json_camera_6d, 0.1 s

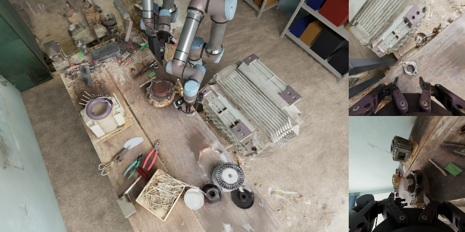R -84 -401 1428, -6 100 -1, 2 1 100, 87. L 94 -62 1407, 1 29 96, -13 95 -29, 64. Camera 1314, 1 -45 -89
{"right": {"position": [-0.084, -0.401, 1.428], "rotation": [-0.998, -0.058, 0.019, 0.018, 0.008, 1.000], "gripper": 0.087}, "left": {"position": [0.094, -0.062, 1.407], "rotation": [0.992, 0.119, -0.046, -0.127, 0.948, -0.291], "gripper": 0.064}}

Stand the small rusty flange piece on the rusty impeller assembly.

{"right": {"position": [-0.084, -0.401, 1.428], "rotation": [-0.998, -0.058, 0.019, 0.018, 0.008, 1.000], "gripper": 0.088}, "left": {"position": [0.101, -0.060, 1.411], "rotation": [0.992, 0.118, -0.048, -0.128, 0.929, -0.348], "gripper": 0.070}}
